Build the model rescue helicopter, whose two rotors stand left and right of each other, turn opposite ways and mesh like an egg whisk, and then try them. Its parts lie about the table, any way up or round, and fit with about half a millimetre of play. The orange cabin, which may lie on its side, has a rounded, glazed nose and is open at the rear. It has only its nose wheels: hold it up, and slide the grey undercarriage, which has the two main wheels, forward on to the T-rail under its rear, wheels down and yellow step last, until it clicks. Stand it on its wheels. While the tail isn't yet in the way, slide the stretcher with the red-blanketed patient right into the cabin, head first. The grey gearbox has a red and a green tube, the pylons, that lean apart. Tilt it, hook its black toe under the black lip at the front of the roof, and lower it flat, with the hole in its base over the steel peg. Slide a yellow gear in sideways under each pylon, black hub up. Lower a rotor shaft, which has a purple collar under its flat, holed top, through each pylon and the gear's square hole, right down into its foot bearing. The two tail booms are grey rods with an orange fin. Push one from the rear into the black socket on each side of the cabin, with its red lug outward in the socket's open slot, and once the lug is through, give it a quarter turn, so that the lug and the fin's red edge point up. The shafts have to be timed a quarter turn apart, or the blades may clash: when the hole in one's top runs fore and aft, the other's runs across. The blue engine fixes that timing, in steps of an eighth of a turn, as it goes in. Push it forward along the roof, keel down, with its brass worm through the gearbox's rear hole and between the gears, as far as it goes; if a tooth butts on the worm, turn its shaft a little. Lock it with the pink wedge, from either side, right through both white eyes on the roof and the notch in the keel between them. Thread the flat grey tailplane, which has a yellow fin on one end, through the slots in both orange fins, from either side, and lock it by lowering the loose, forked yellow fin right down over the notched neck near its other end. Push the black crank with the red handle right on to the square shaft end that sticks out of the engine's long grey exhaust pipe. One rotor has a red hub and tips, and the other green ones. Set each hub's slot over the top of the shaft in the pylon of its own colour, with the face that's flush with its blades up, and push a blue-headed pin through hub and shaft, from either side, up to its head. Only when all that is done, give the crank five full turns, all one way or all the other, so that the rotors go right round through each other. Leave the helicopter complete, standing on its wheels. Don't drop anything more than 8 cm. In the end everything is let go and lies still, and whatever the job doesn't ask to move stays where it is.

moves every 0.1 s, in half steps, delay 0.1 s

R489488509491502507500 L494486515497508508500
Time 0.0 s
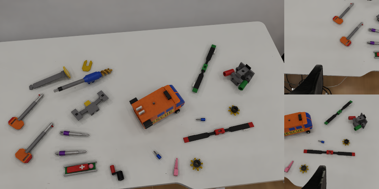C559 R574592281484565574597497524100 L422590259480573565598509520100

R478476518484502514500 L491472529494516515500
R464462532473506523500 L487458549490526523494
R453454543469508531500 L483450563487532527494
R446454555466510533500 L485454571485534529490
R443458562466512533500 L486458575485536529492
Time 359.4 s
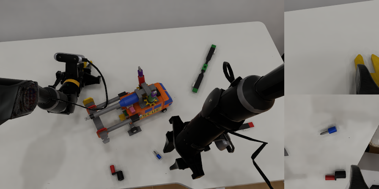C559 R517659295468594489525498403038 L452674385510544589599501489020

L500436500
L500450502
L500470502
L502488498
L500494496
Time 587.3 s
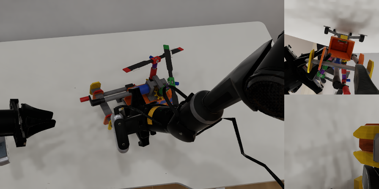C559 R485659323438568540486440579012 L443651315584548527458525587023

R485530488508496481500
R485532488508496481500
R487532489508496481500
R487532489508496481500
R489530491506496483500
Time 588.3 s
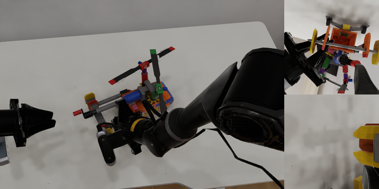C559 R482666322449573546476437574012 L443651315584548527458525587023

R497516494501496492500
R496514496501496492500
R496514496501496492500
R496512496501496492500
R498512496501496492500
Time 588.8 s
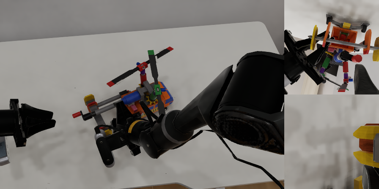C559 R482668321452574547474437573012 L443651315584548527458525587023

R498512496501496492500
R496512496501496492500
R496512496503496492500
R498512496503496492500
R498510496503496492500
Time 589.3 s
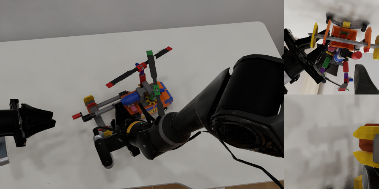C559 R482669321454575548472437572012 L443651315584548527458525587023

R498510498503496492500
R496508500503496494500
R496508500503496494500
R496510500503496492500
R498508500501496494500
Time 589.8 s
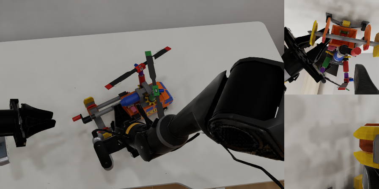C559 R482669321456575549470436571012 L443651315584548527458525587023

R498506500500496496500
R498508498
R498508496
R498506496
R500506498
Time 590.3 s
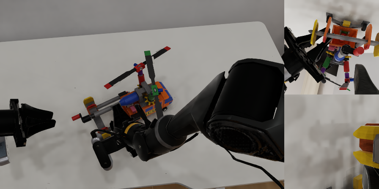C559 R482669321456575549469436571012 L443651315584548527458525587023

R500504498
hold
R498504498
hold
hold
hold
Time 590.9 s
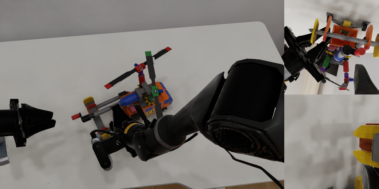C559 R481670321456575549469436571012 L443651315584548527458525587023

hold
R502502498500500498513
R502502498500500498513
R502502498498500498508
R506504499
R506504497
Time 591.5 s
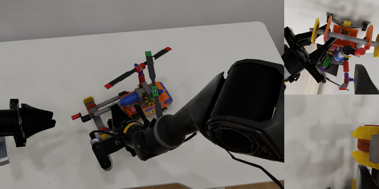C559 R481669321456575549467436569024 L443651315584548527458525587023

R504502498
R511490489
R518476480
R525464474
R521454472
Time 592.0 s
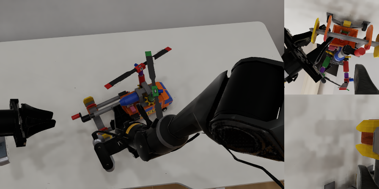C559 R484668319457577548467438571024 L443651315584548527458525587023

R510464481
R503478490
R500488496
R500492498
R498490498
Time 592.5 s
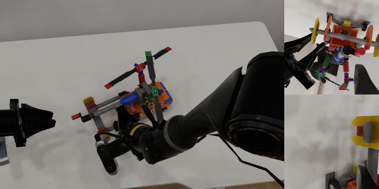C559 R485664317457577548467438571024 L443651315584548527458525587023

R498490498
R498492498
R498494500
hold
hold
hold
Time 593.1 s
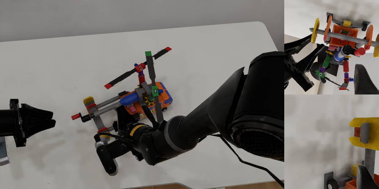C559 R485663317457576548467437570024 L443651315584548527458525587023

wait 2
R494476495497498506500 L523512510496500500500
R487452493495496510500 L546524521494500497500
R468440479489490513500 L540522518494500497500
R453442465482484514500 L523518514
R448450456478482514500 L503514510
R441454448473480509500 L497512510
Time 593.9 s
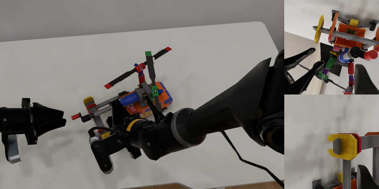C559 R478651312447575539468440573024 L449652316586546524460528588023

R438456443471478505500 L495512508
R447466448474480501500 L495512508
R464476462477486488500 L497510506
R478484476479492474500 L498506504
R495492510492506465500
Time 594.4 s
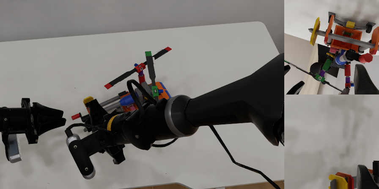C559 R468644304447582520459454578024 L448654317584547525459528587023

R512502541504518460500
R521514567516528463500
R525520573519530470500
R520518558518524480500
R513524546514518485500
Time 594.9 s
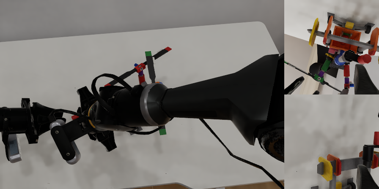C559 R471644314466588533461454580024 L448654317584547525458528587023

R508528537511512489500
R507530531509510491500
R507528527509510493500
R507522525507508495500
R506520523507508495500
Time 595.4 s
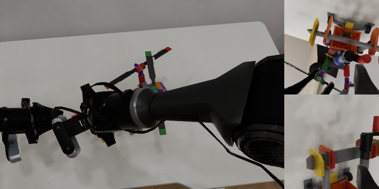C559 R472649319471587540464451580024 L448654317584547525458528587023

R506518523507508495500
R508518523507508495500
R508518523507508495500
R506514519505506494500
R506508517503504494500
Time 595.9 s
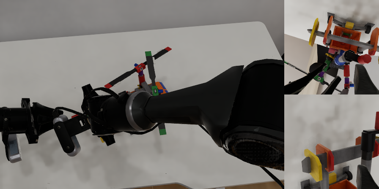C559 R472652321473586543466450579024 L448654317584547525458528587023

R507504513502504496500
R507504511
R509506511
R509506511
R507506511
R505504509
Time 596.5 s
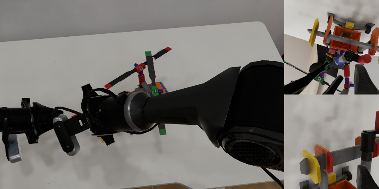C559 R472652321474586544466450579024 L448654317584547525459528587023

R504502504
hold
hold
hold
hold
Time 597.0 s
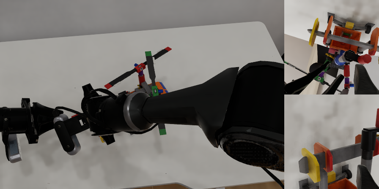C559 R472652322475586544466449579024 L449654317584547525459528587023

R495512506 L512508505
R493520511 L521514510
R493526513500498500500 L525516513
R493522511 L523516510
R493514507 L513510507
R489508505 L509508507
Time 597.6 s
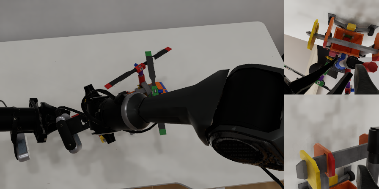C559 R472657325477587544467450580024 L453657318585547525459529586023

R487508505 L509508507
R487510505 L511508507
R487512505 L514510505
R487512505500494502500 L513510507
R488506503500494504500 L508506505
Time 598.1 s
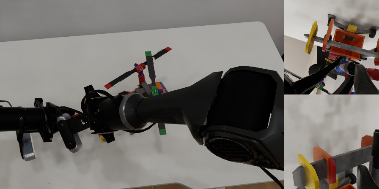C559 R471660326477587544467450580024 L456658319585547525459529586023

R490500501 L504502504
R490498499
R490498497
R492498497
R492498497
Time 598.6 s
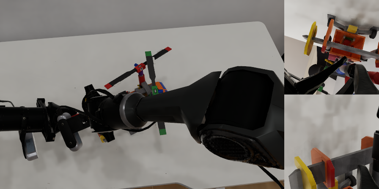C559 R471660326475586544467450580024 L456659320585547525458529586023

R492498497
R496500498
hold
hold
hold
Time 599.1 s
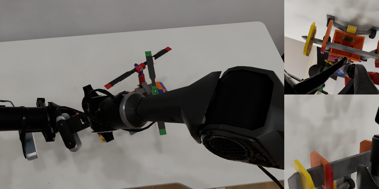C559 R470660326474586544466449579024 L456659320584547525459528586023

hold
R500500498500502500484 L500500500500498500483
R500500498500500498484 L500500500500498500483
R502500500500500498493 L500500498500498500494
R502500502500500498495
R502500502500502500495
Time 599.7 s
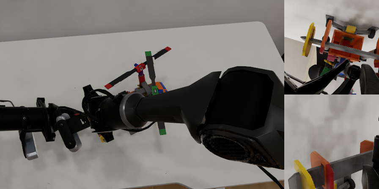C559 R470660326474586544466450579013 L456659320584548526458528586011

R502498500500502500495
R502500500
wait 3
L502500498
L502502496
L502506496
L502508498
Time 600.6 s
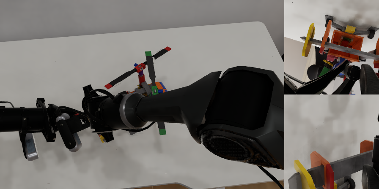C559 R470660326474586544466450579013 L456659320584548527457527586011

L504510496
L505514492
L507514489
L507514489
L507514489
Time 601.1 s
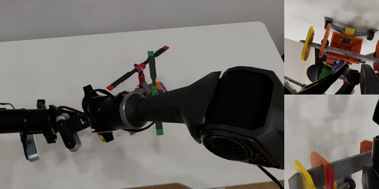C559 R470660326474586544466450580013 L456660320584547527457527586011

L509512487
L510512483
L510510481
L512510481
L512508479
